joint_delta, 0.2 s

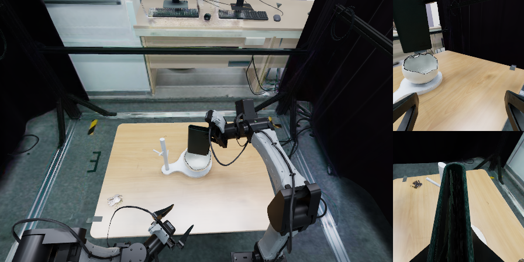R joints 10 102 98 -50 -54 -52, 397 -103 288, 21 85 -48, 98 -20 6, 15. L joints -86 91 13 76 -42 1, 134 -14 155, 71 -70 -3, -70 -71 -4, 97. Camera -58 -45 885, 62 -4 -78, -3 -100 3

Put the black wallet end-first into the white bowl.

R501505513493492492485 L498506498490499499501
